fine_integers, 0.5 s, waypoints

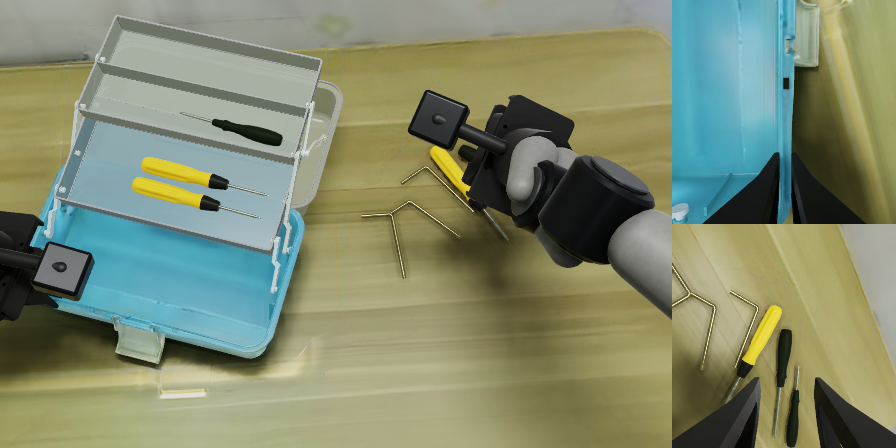R 567 -157 130, 53 16 -83, 79 -44 43, 33. L 451 291 71, -11 -32 -94, -96 29 1, 7. Camera 183 11 879, 38 -2 -92, -4 -100 0
56723,-15729,13032,23889,15645,8321,3311,45131,29073,7094,16995,-22876,2807,706

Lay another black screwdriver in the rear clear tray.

55899,-29427,6522,25881,15491,10251,3418,45125,29073,7087,17006,-22861,2779,0
